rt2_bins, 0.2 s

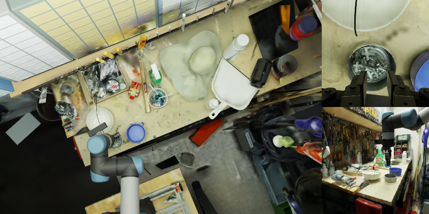R 448 -24 122, 1 -4 -100, 15 -99 4, 23. Camera 411 -288 1550, 7 -2 -100, -38 -93 0

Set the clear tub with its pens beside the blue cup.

0 142 85 132 126 128 149 185
